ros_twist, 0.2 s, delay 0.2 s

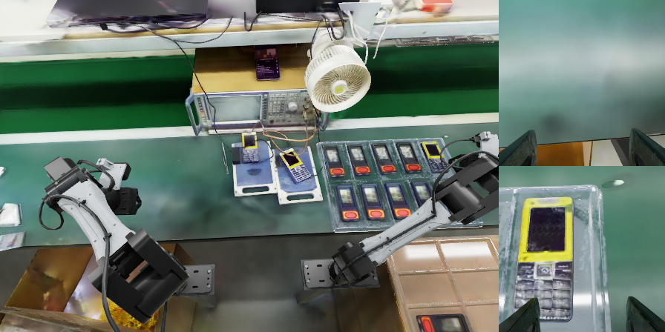R 315 -680 65, 66 1 -75, -1 -100 -2, 58. L 186 352 146, 34 -5 -94, -5 -100 4, 62. Camera -129 16 842, 51 -1 -86, -4 -100 -2

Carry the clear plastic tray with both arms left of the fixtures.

right_twist: {linear: {x: 0.008, y: 0.002, z: 0.002}, angular: {x: 0.00, y: 0.00, z: 0.00}}
right_gripper: {position: 0.058}
left_twist: {linear: {x: 0.071, y: -0.122, z: 0.027}, angular: {x: 0.05, y: -0.11, z: -0.04}}
left_gripper: {position: 0.062}
